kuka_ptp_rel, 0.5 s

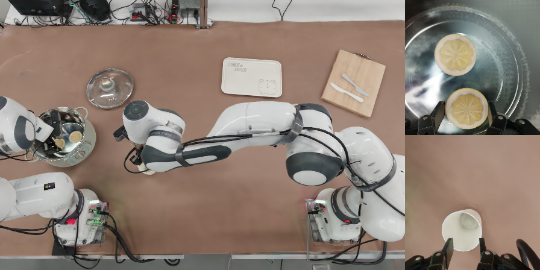R joints 61 48 19 -69 -7 121 30, 175 232 135, -12 11 -99, 75 -64 -16, 36. L joints 13 -12 16 -173 12 162 87, 262 661 60, -2 1 -100, -94 -35 2, 58. Camera -83 8 1068, 36 1 -93, 0 -100 -1

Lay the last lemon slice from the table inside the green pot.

R: PTP_REL {A1 0.10, A2 0.29, A3 -0.04, A4 0.31, A5 -0.04, A6 0.02, A7 0.00}
R: GRIP(36.1)
L: PTP_REL {A1 -0.26, A2 0.23, A3 0.30, A4 -0.06, A5 0.14, A6 0.25, A7 -0.08}
L: GRIP(29.5)
